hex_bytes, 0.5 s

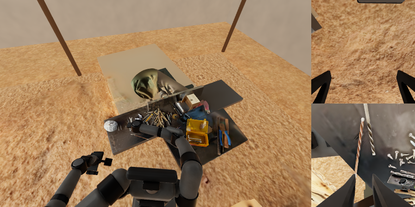R -107 1027 538, 1 100 1, 18 -2 98, 23. L -370 962 264, 0 100 1, -6 1 -100, 89. Camera 1102, 0 77 64, 100 -1 0

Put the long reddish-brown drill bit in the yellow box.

8147C486B80C81691FBCB800800800800800800024
